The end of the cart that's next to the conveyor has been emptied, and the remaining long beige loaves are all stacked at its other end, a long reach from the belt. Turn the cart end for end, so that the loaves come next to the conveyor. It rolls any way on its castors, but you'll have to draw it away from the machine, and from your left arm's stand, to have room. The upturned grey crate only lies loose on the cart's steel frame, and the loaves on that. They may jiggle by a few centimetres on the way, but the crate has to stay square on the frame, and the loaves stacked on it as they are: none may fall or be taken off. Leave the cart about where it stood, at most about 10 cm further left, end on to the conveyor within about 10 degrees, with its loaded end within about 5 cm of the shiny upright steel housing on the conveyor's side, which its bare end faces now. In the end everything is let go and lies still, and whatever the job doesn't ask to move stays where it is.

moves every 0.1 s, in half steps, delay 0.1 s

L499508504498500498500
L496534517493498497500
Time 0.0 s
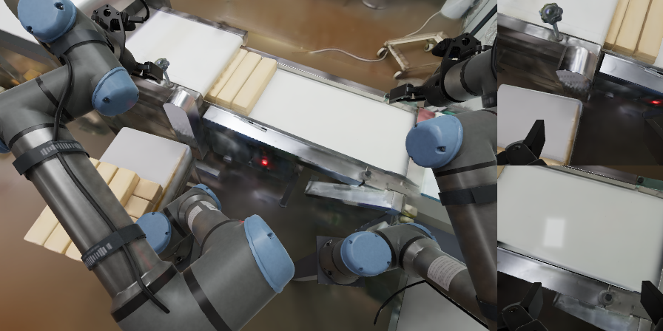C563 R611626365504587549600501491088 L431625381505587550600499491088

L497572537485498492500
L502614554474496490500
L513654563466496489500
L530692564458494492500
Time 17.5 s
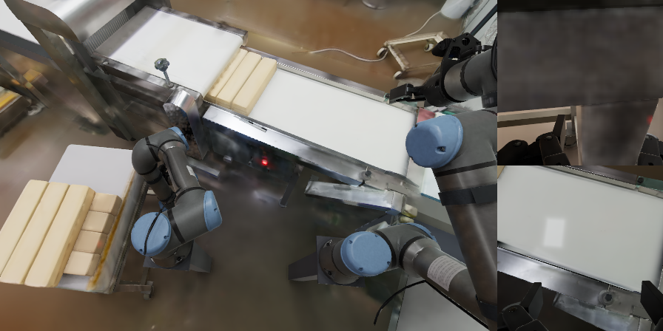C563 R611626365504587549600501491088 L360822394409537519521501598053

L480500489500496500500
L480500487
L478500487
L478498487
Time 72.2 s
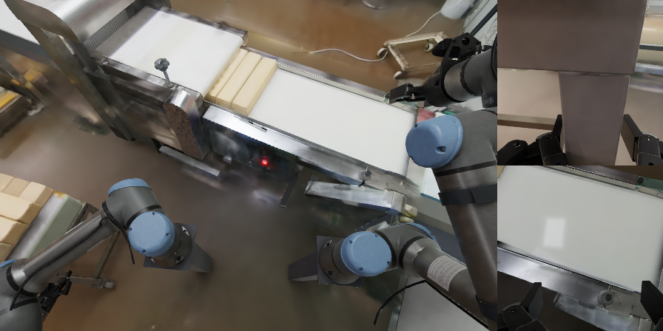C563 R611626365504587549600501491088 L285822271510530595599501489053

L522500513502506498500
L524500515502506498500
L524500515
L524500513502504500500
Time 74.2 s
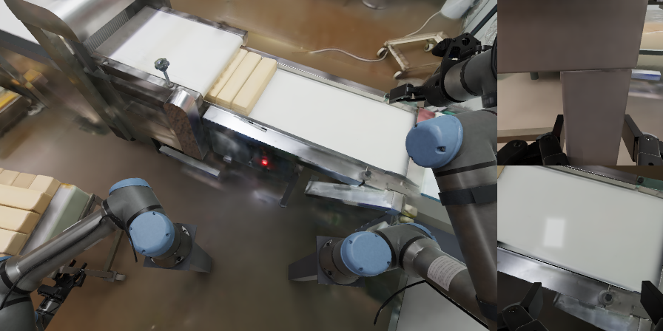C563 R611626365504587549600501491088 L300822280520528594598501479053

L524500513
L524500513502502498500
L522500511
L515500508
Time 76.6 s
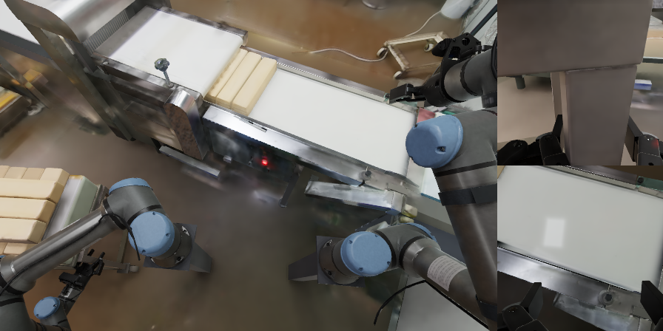C563 R611626365504587549600501491088 L319821293522524594597500477053

L520500513
L520500513
L520498515502498498500
L520498515
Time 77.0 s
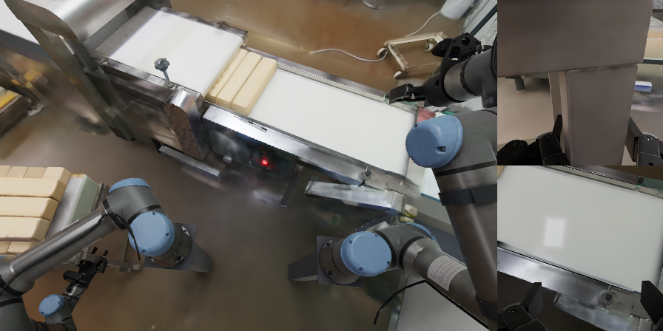C563 R611626365504587549600501491088 L322821296521524595598500478053

L520498515
L516500510
L516500512502498500500
L516500512
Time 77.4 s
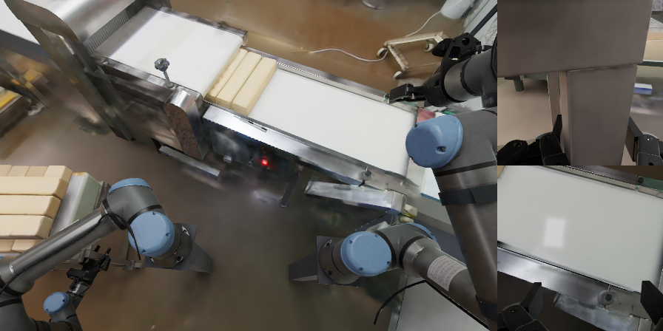C563 R611626365504587549600501491088 L325821298520524595598500479053

L521500517
L521500517502498500500
L519500517
L500500500500500500500
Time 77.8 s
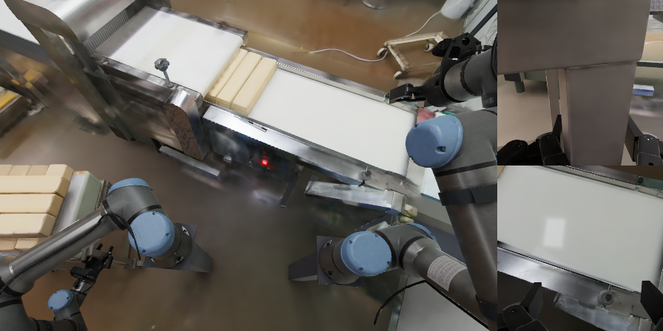C563 R611626365504587549600501491088 L327821300519523595598500480053

L500500500
L484500484
L489500492
L495500497
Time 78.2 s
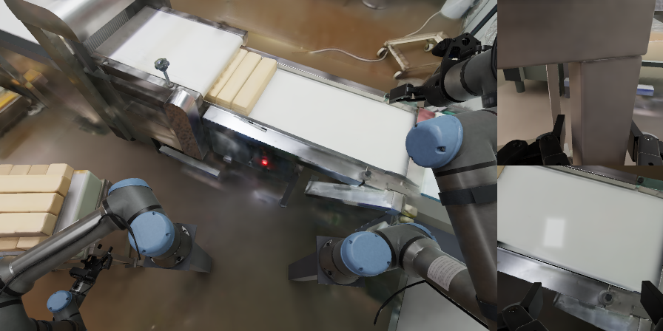C563 R611626365504587549600501491088 L326821299519523595598501480053

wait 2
L505502503
L509502507
L512500510
L512500510502498498500
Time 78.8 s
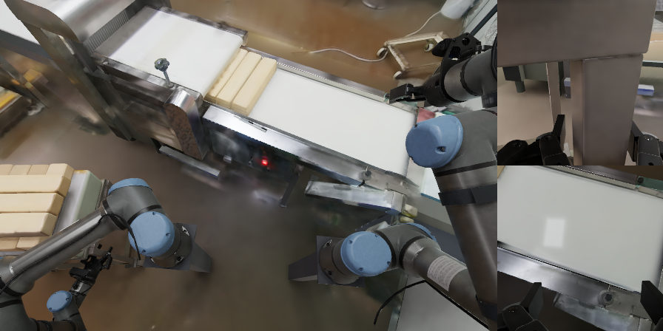C563 R611626365504587549600501491088 L327822300519523595598500480053

L507498509
L507500509
L509500509500498500500
L509500509
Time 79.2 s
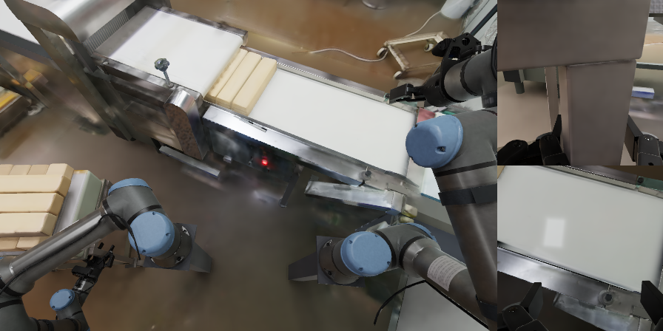C563 R611626365504587549600501491088 L328822301518522596598500481053

L514498510
L514498510502498500500
L514498512
L516498514
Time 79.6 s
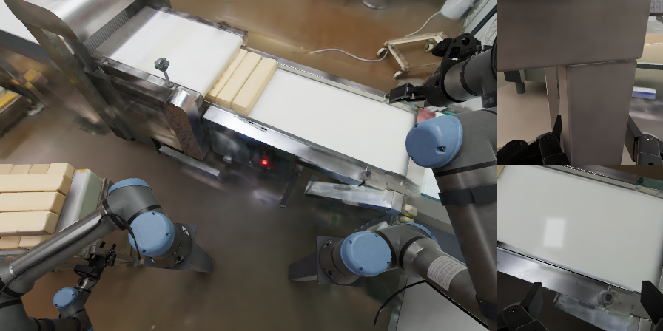C563 R611626365504587549600501491088 L330822303517522596598500482053

L518500515502498498500
L521500517
L518500515502496500500
L521500517
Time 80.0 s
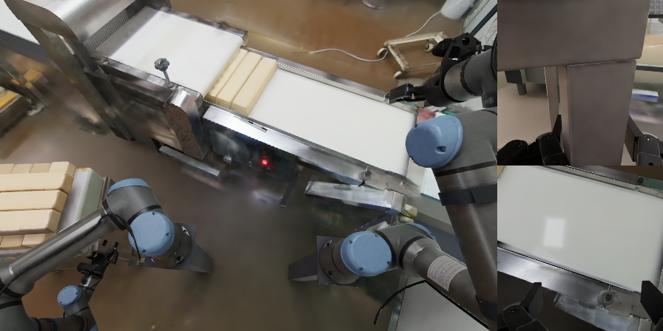C563 R611626365504587549600501491088 L332821305516522596599500484053

L521498517502496500500
L521500517
L521500519
L519500517502498498500
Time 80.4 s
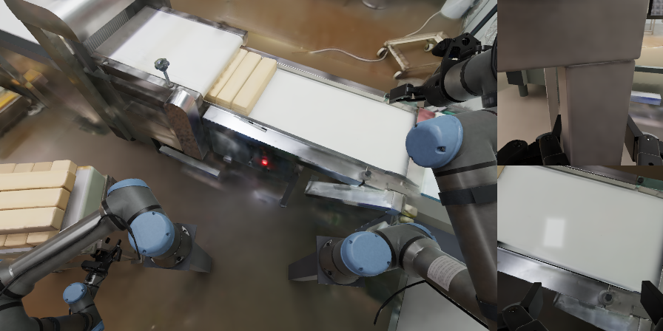C563 R611626365504587549600501491088 L335821308513521597599501486053

L521500519
L521500519502496498500
L516500514
L516500514
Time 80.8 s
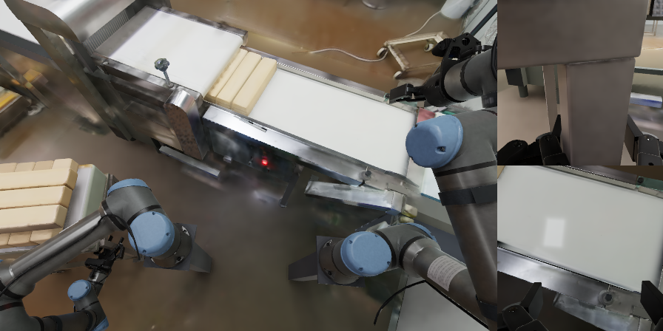C563 R611626365504587549600501491088 L338821311512521597599500488053

L514500516502498500500
L519500519
L519498521504496499500
L519500519
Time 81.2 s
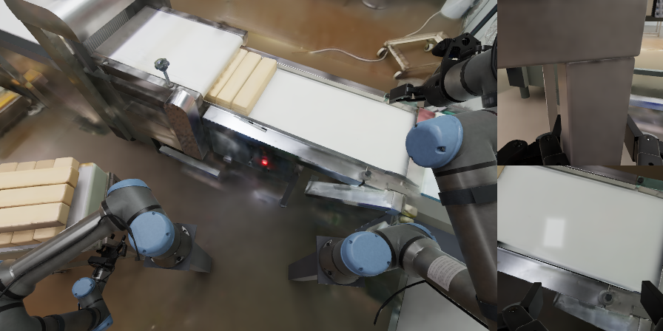C563 R611626365504587549600501491088 L340821313510520597599500490053

L519500519502496498500
L519500519502496498500
L519498519
L519500519502496500500
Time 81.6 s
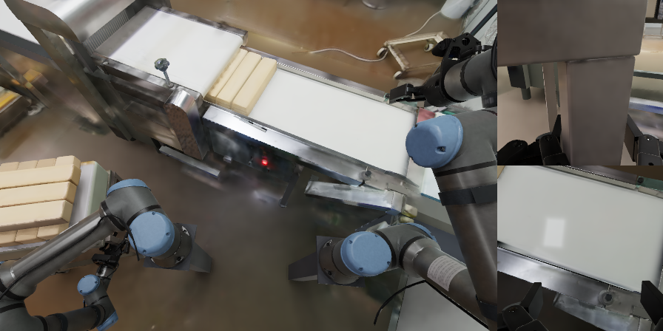C563 R611626365504587549600501491088 L342821316508519598600500492053

L517500520
L516500516
L514500516502498500500
L517500518
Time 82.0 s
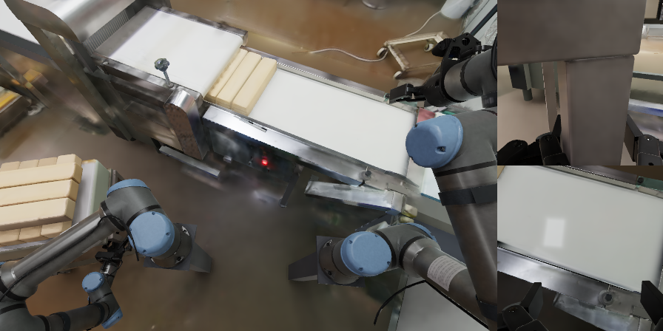C563 R611626365504587549600501491088 L345821319506519598600500494053

L519498521502496498500
L519498519502496498500
L519498519
L519500519502496500500
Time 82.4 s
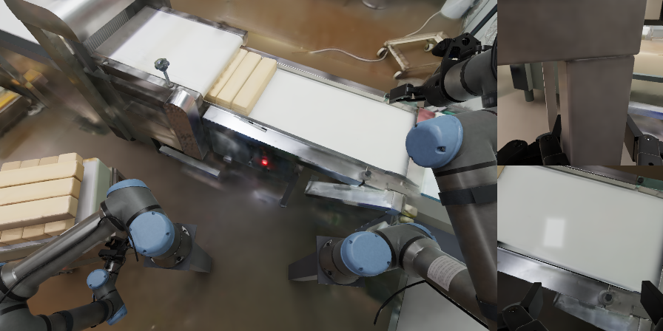C563 R611626365504587549600501491088 L347821322503518598600500497053

L519500519
L519500521502496500500
L519500519
L519498521502496500500
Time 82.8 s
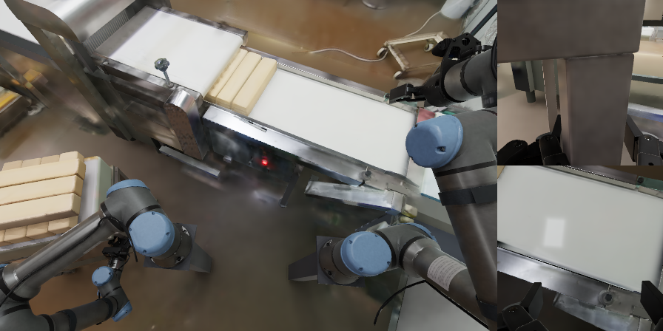C563 R611626365504587549600501491088 L349821325501518598600500499053

L514498514
L514498516502496498500
L513500516
L517500522502496498500
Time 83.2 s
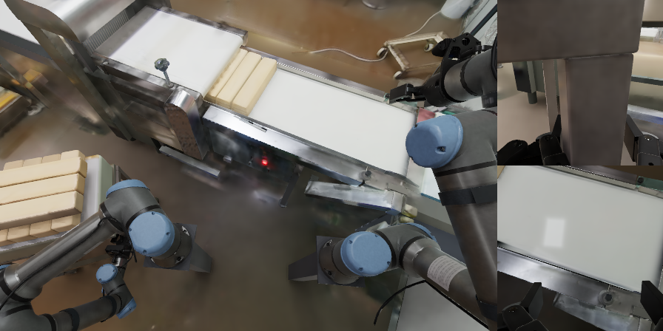C563 R611626365504587549600501491088 L351821327499517599600501501053

L517500522
L517500522502496500500
L517498522
L517498522502496500500
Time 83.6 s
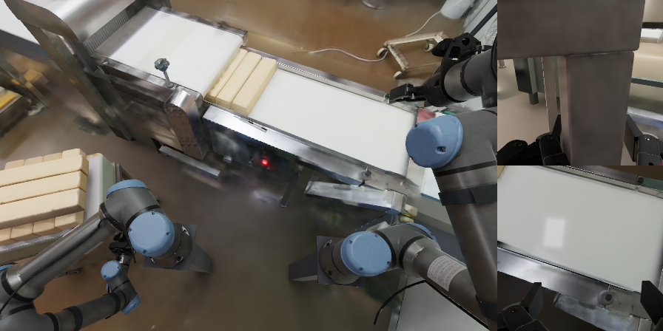C563 R611626365504587549600501491088 L353821330497517599600500503053

L517498522
L517500522502496500500
L517500522
L515498518
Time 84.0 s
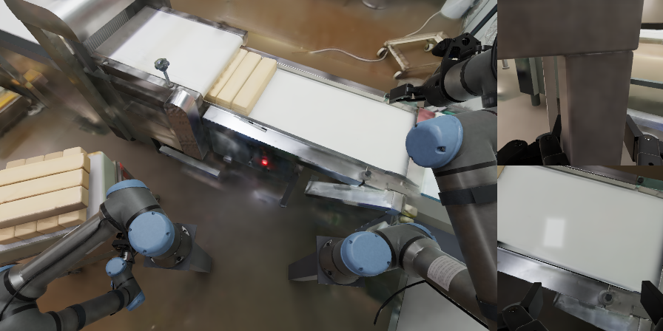C563 R611626365504587549600501491088 L355821334494516599600501506053

L514498516502498498500
L514498516
L517500520
L515498518502498500500
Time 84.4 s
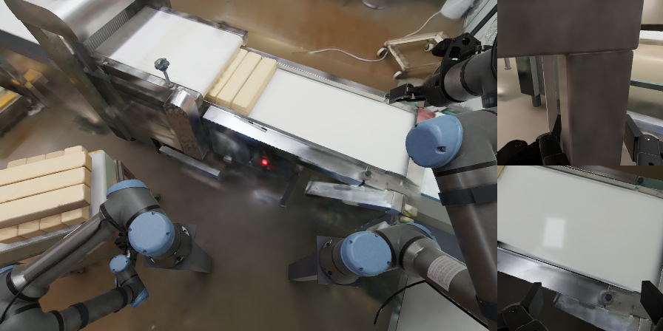C563 R611626365504587549600501491088 L357821337492515598600500508053

L513498518
L514498516
L512500514
L512500514502498498500
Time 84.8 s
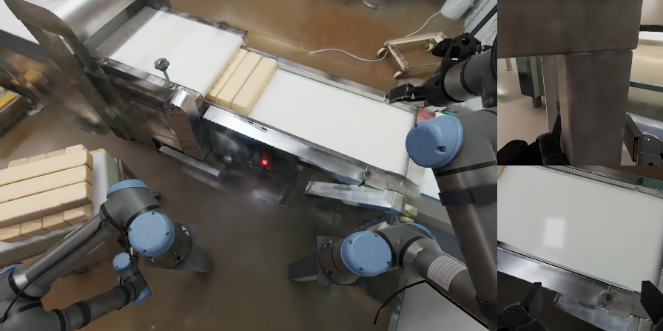C563 R611626365504587549600501491088 L359821339491515598600501509053

L512498512
L512498510
L509498509
L510500511
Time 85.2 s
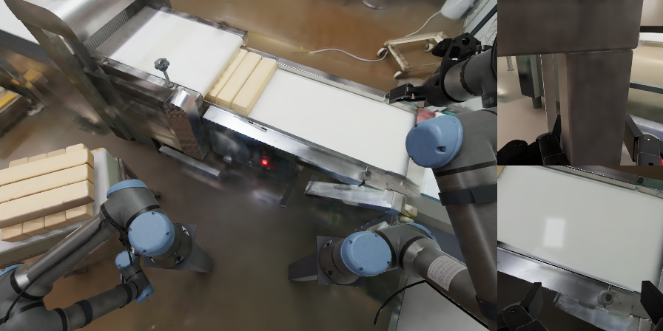C563 R611626365504587549600501491088 L360821341490515598599500510053

L510498511
L510498511502498500500
L509498509
L509500507
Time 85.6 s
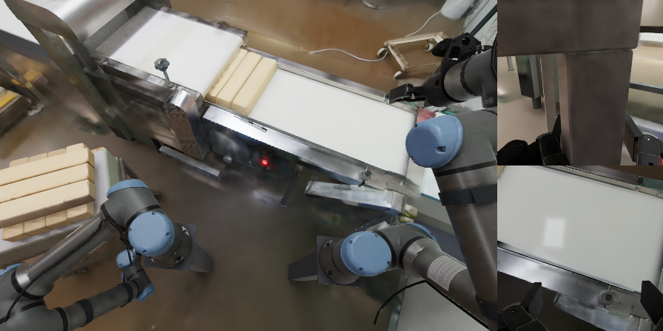C563 R611626365504587549600501491088 L361821342489514598599500511053

L509500507
L507500507
L507498509
L509498509
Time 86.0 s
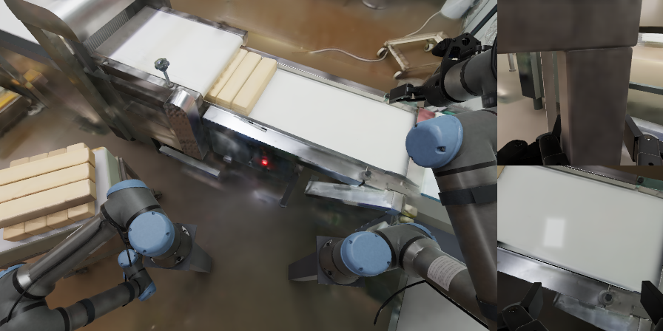C563 R611626365504587549600501491088 L361821343488514598599500512053

L509498509
L509498509
L507498507
L507498507
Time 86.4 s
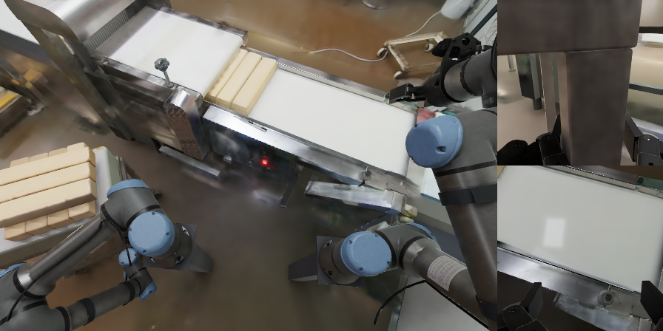C563 R611626365504587549600501491088 L362821343488514598599500512053

L507500505
L507500505
L507500503
L505498503
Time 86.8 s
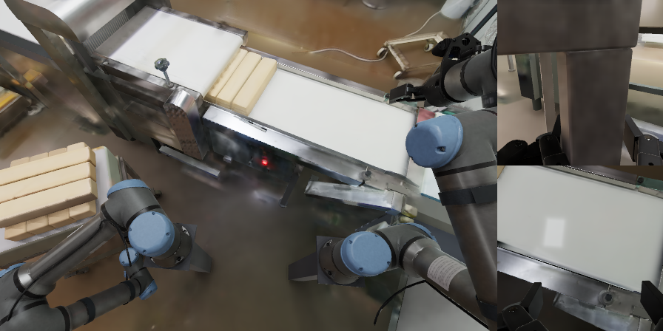C563 R611626365504587549600501491088 L362821344488514598599500512053

L505498503
L505498503
L504500501
L504500501
L503498492500500500535
L499498482500500500535
L504472445500498500535
L505448412500498500524
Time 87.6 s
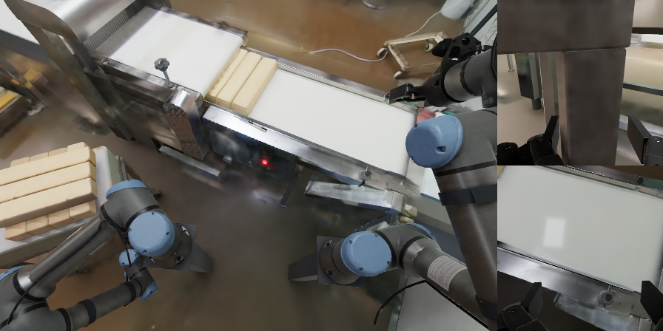C563 R611626365504587549600501491088 L363821343488514598599500512064

L510428389500500500512
L510428391
L493426400502504500500
L476424406502504502500
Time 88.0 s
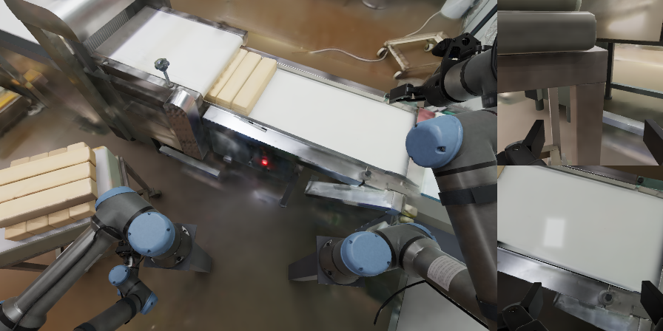C563 R611626365504587549600501491088 L364809323489513598599500512088

L453424416504508501500
L441422418506510501500
L432422421506514501500
L432420421506514501500
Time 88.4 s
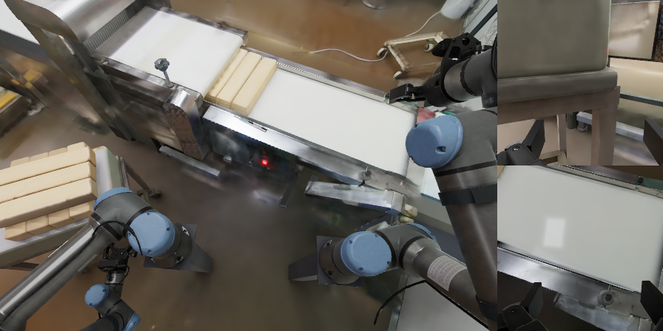C563 R611626365504587549600501491088 L358796310493510599600499507088

L456450450504510501500
L481480479
hold
hold
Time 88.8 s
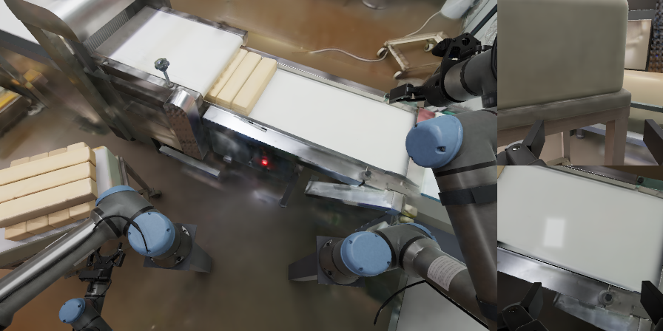C563 R611626365504587549600501491088 L349786300499507600600500501088

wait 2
L495504497498498500500
L480520485496498499500
L457540468492498497500
L430560450489496496500
L408574437487494494500
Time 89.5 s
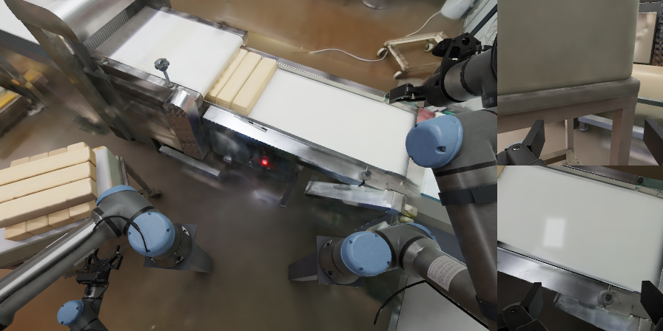C563 R611626365504587549600501491088 L344791296498511599600499502088

L386584426485492494500
L367588418483492494500
L350586417481492495500
L338580417481490495500
